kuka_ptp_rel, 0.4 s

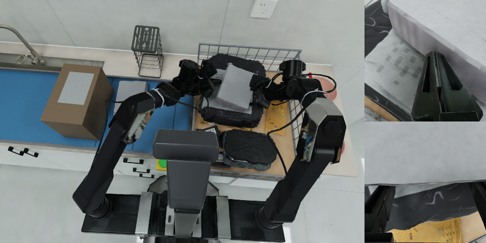R joints 0 106 -92 40 27 -67, 419 -251 201, 38 47 -79, 91 -34 24, 72. L joints -41 135 -114 -3 -19 15, 460 -114 216, 43 -83 -37, -89 -46 0, 0. Camera -41 2 936, 41 3 -91, 6 -100 0

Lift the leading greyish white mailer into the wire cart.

R: PTP_REL {A1 -0.95, A2 -0.18, A3 0.44, A4 0.71, A5 -1.32, A6 0.08}
R: GRIP(72.8)
L: PTP_REL {A1 1.43, A2 -0.15, A3 0.50, A4 -0.24, A5 1.27, A6 0.09}
